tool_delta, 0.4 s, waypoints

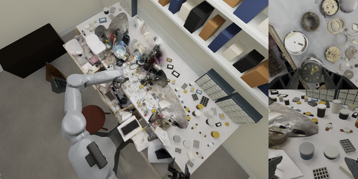R 325 983 -242, 42 54 73, 88 -4 -48, 82. L -116 1139 402, -1 100 9, 99 0 13, 29. Camera 1187, 0 96 28, 100 0 0

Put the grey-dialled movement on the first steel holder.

L499501508500500500493
